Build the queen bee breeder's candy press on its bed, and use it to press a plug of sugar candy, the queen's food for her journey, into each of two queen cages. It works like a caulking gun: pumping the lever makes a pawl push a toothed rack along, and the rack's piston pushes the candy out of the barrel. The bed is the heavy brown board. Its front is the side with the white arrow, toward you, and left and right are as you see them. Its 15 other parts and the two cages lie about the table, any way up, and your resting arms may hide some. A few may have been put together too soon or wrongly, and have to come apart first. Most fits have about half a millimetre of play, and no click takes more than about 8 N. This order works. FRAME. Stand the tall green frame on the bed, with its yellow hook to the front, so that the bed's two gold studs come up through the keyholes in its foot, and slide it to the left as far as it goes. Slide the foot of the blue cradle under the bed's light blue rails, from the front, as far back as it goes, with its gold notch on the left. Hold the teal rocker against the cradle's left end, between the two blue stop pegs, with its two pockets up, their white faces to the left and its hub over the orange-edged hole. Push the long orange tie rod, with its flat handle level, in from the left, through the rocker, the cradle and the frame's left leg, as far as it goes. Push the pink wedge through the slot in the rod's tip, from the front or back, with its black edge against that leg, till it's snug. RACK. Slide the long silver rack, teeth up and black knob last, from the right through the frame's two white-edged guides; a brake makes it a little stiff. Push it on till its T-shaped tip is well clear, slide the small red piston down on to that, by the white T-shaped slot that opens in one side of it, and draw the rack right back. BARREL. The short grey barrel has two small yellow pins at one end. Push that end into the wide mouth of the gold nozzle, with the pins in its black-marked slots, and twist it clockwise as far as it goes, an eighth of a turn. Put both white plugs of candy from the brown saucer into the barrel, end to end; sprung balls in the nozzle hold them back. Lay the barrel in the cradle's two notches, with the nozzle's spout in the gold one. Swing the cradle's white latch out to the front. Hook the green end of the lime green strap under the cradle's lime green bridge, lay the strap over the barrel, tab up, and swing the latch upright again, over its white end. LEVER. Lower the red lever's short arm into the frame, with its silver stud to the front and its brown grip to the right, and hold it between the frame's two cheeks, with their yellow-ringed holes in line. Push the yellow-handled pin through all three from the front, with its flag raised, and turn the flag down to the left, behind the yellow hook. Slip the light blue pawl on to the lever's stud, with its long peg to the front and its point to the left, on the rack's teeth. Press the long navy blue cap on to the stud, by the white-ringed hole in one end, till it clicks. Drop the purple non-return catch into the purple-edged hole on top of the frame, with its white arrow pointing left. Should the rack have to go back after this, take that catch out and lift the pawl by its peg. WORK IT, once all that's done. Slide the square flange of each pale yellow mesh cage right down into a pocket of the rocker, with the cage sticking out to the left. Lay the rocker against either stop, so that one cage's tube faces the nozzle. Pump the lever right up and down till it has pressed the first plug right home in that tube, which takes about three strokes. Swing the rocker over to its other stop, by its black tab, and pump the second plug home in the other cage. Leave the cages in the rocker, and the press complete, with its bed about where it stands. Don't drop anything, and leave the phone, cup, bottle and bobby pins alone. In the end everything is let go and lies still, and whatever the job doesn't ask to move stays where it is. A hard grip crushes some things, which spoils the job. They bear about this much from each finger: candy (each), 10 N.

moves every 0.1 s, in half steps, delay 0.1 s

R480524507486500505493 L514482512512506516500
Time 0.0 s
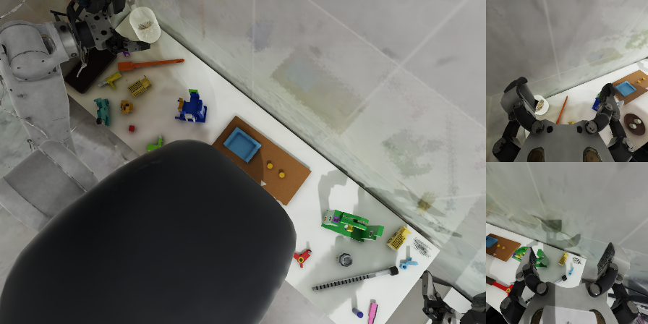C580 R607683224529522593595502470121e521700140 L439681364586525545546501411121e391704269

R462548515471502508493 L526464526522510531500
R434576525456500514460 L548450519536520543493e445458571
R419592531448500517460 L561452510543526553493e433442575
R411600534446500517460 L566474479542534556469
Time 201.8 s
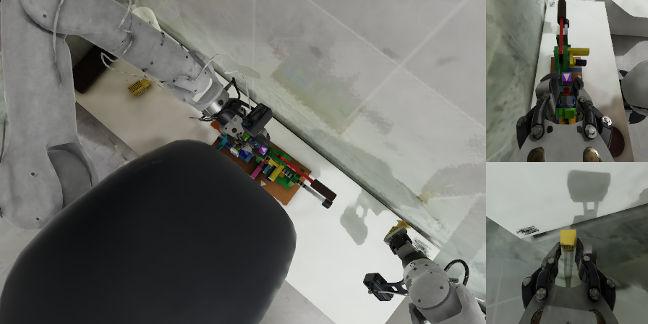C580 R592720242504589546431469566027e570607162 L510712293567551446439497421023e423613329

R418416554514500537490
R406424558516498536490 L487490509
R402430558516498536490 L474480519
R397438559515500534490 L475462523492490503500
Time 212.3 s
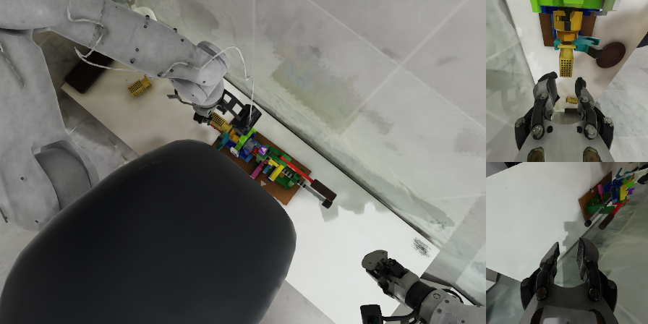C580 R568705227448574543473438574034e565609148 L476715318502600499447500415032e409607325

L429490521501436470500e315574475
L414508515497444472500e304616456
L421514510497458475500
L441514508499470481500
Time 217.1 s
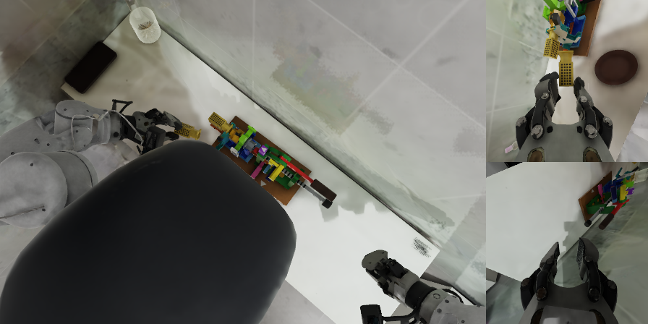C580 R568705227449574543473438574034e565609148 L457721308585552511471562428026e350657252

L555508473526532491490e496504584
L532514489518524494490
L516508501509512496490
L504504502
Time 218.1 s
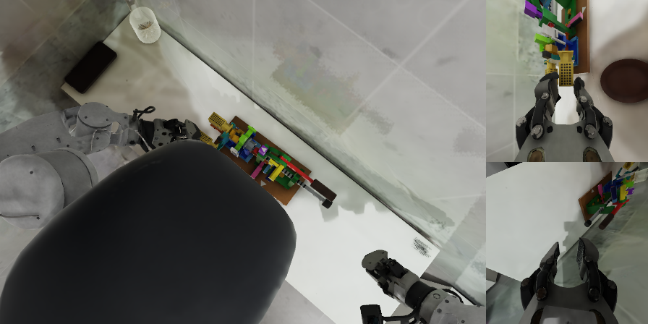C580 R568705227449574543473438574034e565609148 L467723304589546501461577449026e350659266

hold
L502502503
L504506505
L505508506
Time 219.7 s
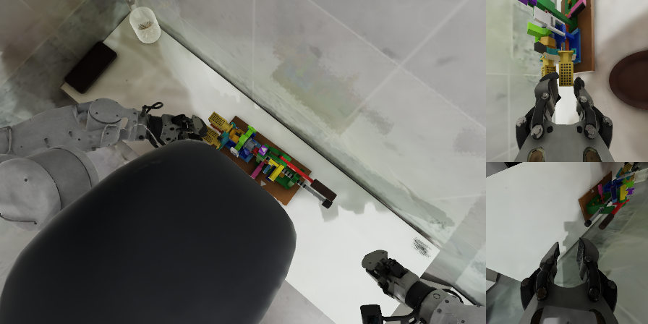C580 R568705227449574543473438574034e565609148 L471728308589545502462578450026e352663273

L498500501500500503514
L498500501501500502506
hold
hold
hold
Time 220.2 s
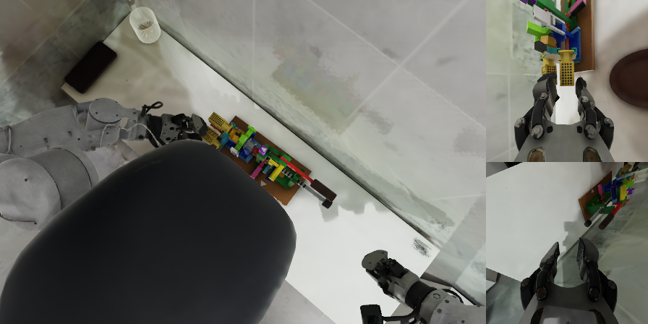C580 R568705227449574543473438574034e564609148 L471728309589546502461578450033e352663272

hold
R495498514500520503500 L482492498
R491496526498540504500 L464482498
R479488550494558509500 L456470500486498501500
R470482571489568513500 L454460498472498498500
R461480582480562517500 L492448496463500514494
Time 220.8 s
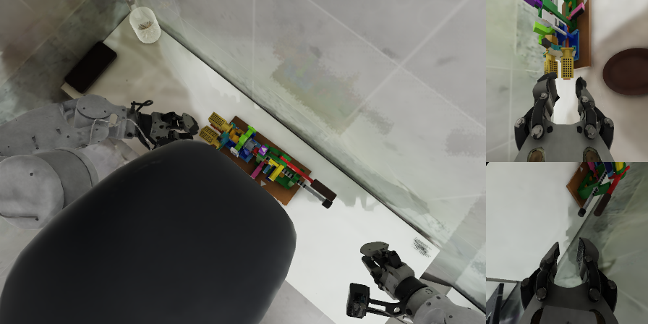C580 R567704236463574556503440580034e562607147 L464723308589545498462573444033e350658270

R455478589475552520500 L530440493458500530494
R456482586474540521494 L552438490472504533494e515484593
R456490576472532523494 L550454494483506532500e524470616
R462504567464526526500 L540470491488506535500
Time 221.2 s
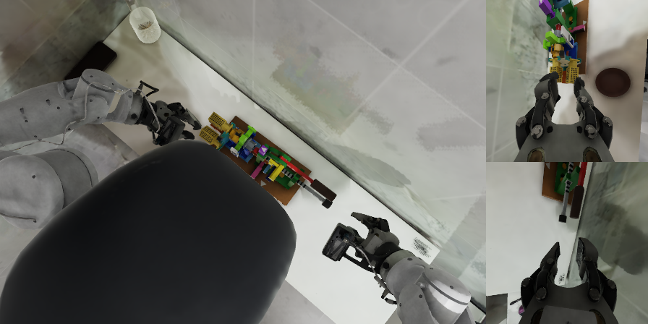C580 R560701253474580554543460581030e566608153 L469713306578560485451546426026e351653281

R465516557458522530500 L536476496493504535500
R475524538463514524500e515476617 L535480494494504536500
R485526521471506518500e509492587 L535484497498502541500
R491514509485504511500 L530494498499498547500
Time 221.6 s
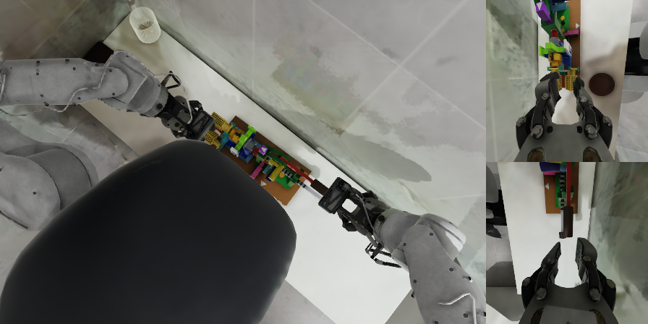C580 R554703262464586536560491580028e570602174 L476709304559577478441523423025e363641305

R499504506 L528502497500498552500
L518508502504498544500
L514510505506498533500e595458540
L507508503503498518500e546492519
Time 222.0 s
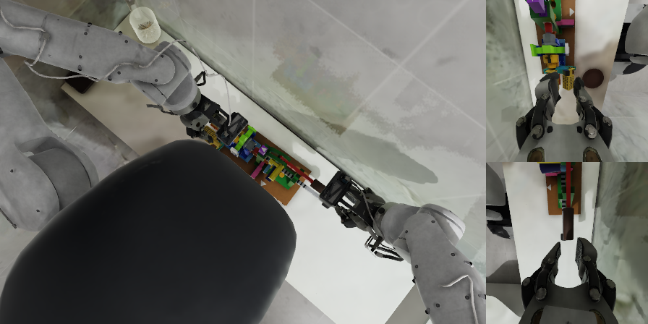C580 R553704263463587533561496579028e570602179 L480710303532592478439502421025e387620323

L506502501
hold
hold
hold
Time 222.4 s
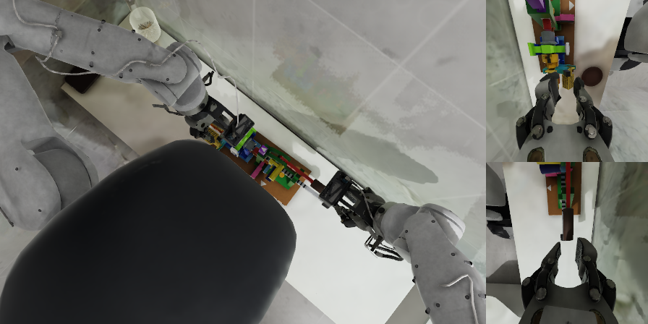C580 R553704263462587533561496579028e570602180 L481711303527594479440500420025e392619325

R494516505
R488530511
R483536510
R481536511
R486528508
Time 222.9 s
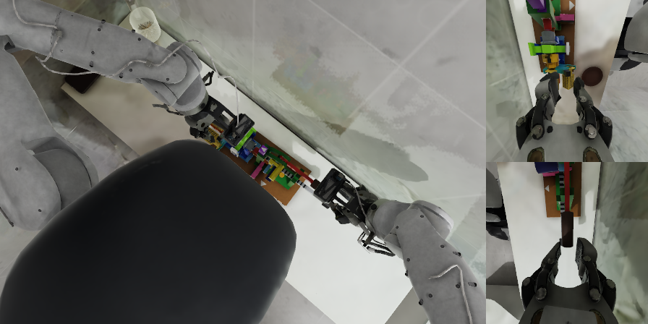C580 R551710265463587533561496579028e572604183 L481711303527594479440500420025e392619325

R489520505
R496510505
R498504501
R500500500500500500493
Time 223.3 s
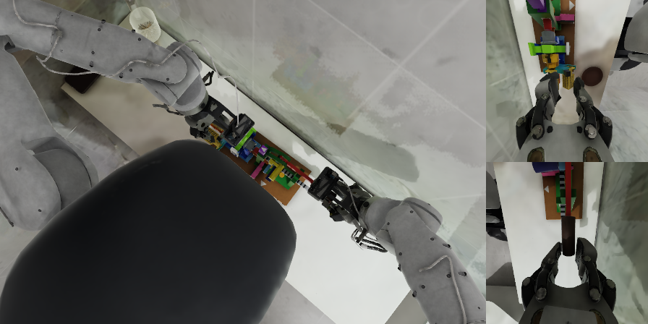C580 R549713266462587533561496579028e573605187 L481711303527594479440500420025e392619325

R500500500500500500493
R500500500500500500486
R500500500500500500486
R500500500500500500486
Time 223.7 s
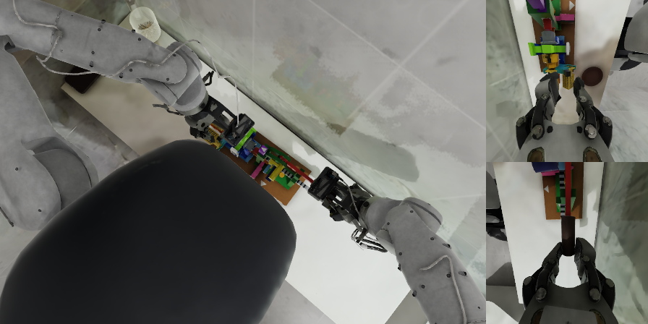C580 R549713266463587533561496579023e573605187 L481711303527594479440500420025e392619325

R500500500500500500493
R500500500500500500493
R500500500500500500493
hold
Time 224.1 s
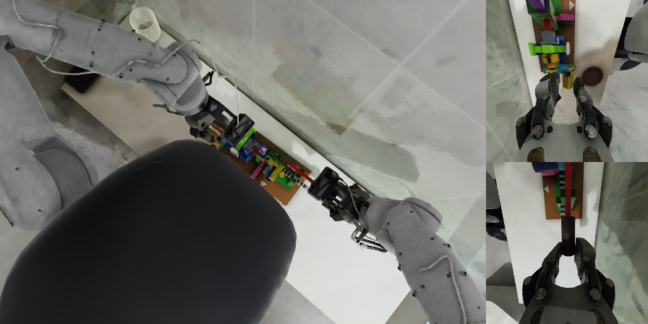C580 R549713266463587533561496579023e572604188 L481711303527594479440500420025e392619325

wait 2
R500482500491500487490
R500464500481500477490
R499452506479496468490
R496448505477498465490
R491448509474498464490
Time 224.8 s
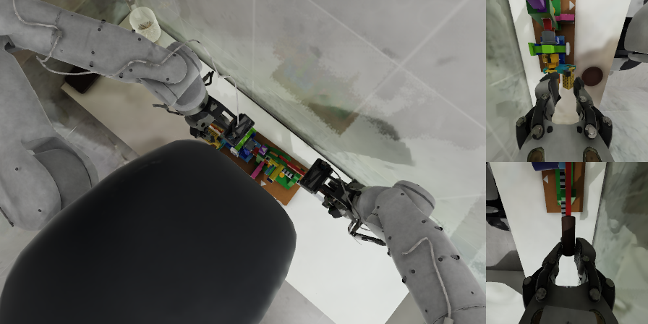C580 R549707266478595520561497579023e563595194 L481711303527594479440500420025e392619325

R491448511477496465490
R488450514477496465490e417460552
R484452516475498466490e414470555
R481454518475498466490
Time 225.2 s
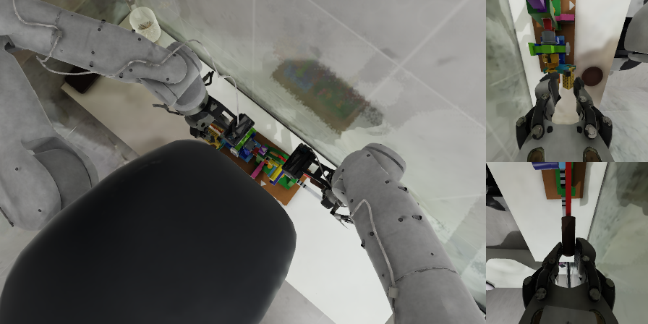C580 R547697268502600502560497580023e545584205 L481711303527594479440500420025e392619325

R478456521475496466490
R480464520481496470490
R481470518484498474490
R488484511491498487490e479506522
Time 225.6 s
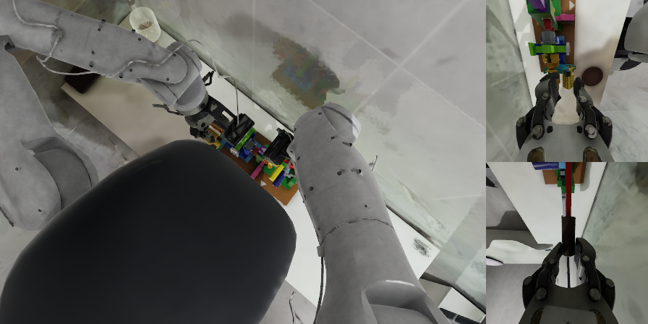C580 R543689271524596486559497580023e529582216 L481711303527594479440500420025e392619325

R496494508e505506506
R509512496509500513490
R518526487519500523490
R522536482522502531490
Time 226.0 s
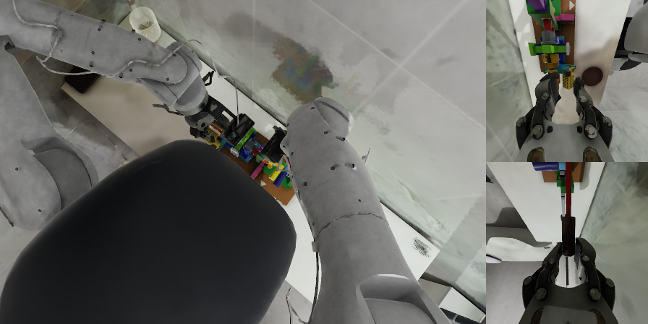C580 R543689271523597488558497581023e531582216 L481711303527594479440500420025e392619325

R520540480522502534490
R516544481523502535490
R514546482525502534490
R511548485526502536490e603556431
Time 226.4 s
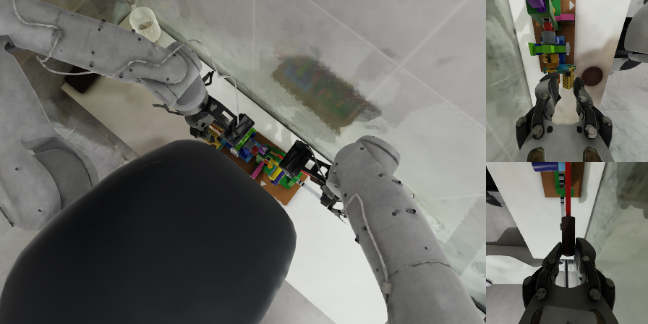C580 R547697268500600505558496581023e549586204 L481711303527594479440500420025e392619325

R508550487524502537490e600568430
R505552489523504535490
R501552492523502535490
R499544496519502530490
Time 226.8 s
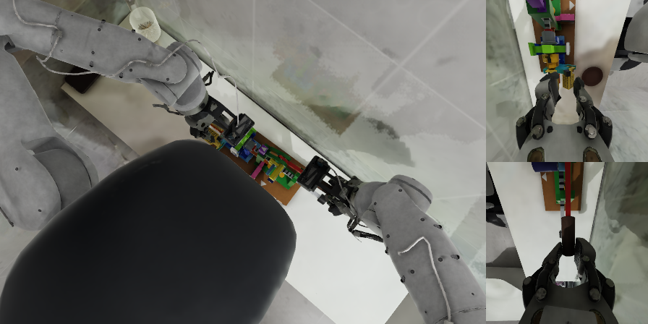C580 R549707267476594523559495580023e567598191 L481711303527594479440500420025e392619325

R499538496514502527490
R498522497509502516490
R498510497502502506490e511520487
R499484498492500489490
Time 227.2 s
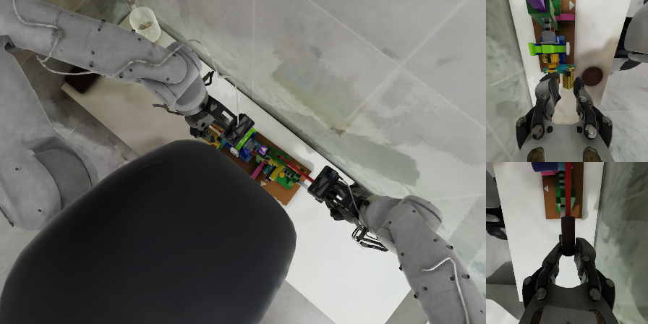C580 R549713266463587532561496579023e573607185 L481711303527594479440500420025e392619325

R499466498482500476490
R498452504478498466490
R496450505475498466490
R493450507475496466490
